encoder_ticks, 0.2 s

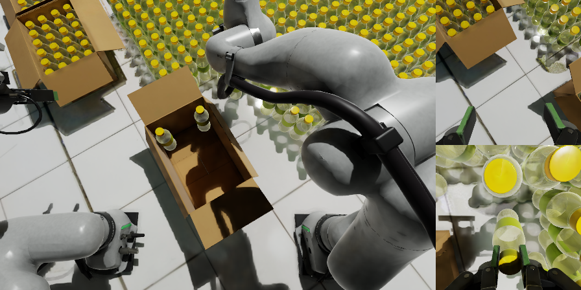R joints 42 25 -15 -104 8 129 -5, 569 -81 162, 0 0 -100, 50 -87 0, 30. L joints 5 -63 7 -161 2 127 10, 349 446 403, 48 1 -88, 1 -100 0, 91. Camera 59 -45 929, 28 4 -96, 1 -100 -4
2523,2334,1879,863,2138,3510,1996,30,2101,1332,2125,219,2076,3490,2160,91

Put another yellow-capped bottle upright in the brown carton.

2523,2331,1879,865,2134,3503,1998,0,2101,1332,2125,219,2076,3490,2160,91
